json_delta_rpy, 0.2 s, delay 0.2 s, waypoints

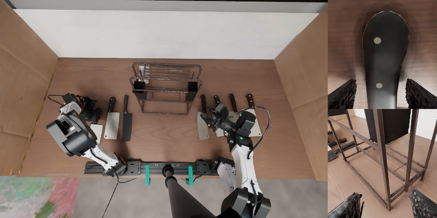R 261 -180 196, 63 73 -26, 75 -66 -2, 45. L 291 451 21, 18 -2 -98, -10 -99 1, 52. Camera -8 39 895, 38 -1 -93, 0 -100 1

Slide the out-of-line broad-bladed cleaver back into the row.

{"right": {"position": {"x": 0.3, "y": 0.2, "z": 0.4}, "rotation": {"roll": -0.1, "pitch": 0.1, "yaw": 0.0}, "grip": 0.50}, "left": {"position": {"x": -0.4, "y": -0.6, "z": -2.1}, "rotation": {"roll": -0.3, "pitch": 0.9, "yaw": -0.4}, "grip": 0.55}}
